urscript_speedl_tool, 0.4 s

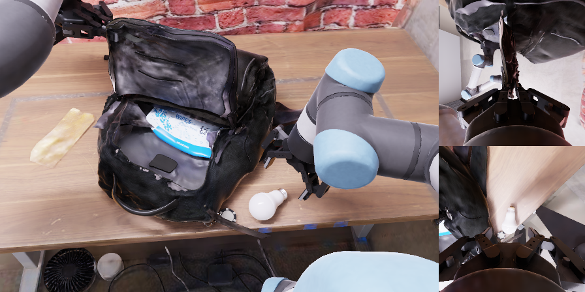R 137 607 449, -20 98 6, 70 19 -69, 85. L -217 440 705, 88 17 -44, 43 5 90, 12. Camera 727, 1 75 66, 100 -1 0

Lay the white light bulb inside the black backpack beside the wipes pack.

speedl(in_tool([-0.025, -0.003, 0.098, -0.03, -0.06, 0.10]), a=5) # right
rq_move(0) # right
speedl(in_tool([0.000, 0.000, 0.000, 0.00, 0.00, 0.00]), a=5) # left
rq_move(254) # left
